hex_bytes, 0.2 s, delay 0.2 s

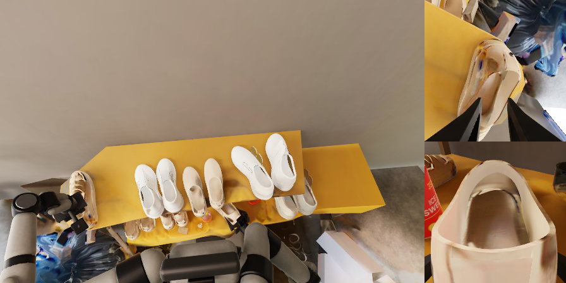R 74 1262 221, -64 22 74, 76 0 65, 74. L -552 888 161, -20 98 -8, -73 -21 -65, 26. Camera 1313, -2 88 47, 100 2 0

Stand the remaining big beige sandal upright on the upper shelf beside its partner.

7FE7FB802800800800A2C800800800800800800B24
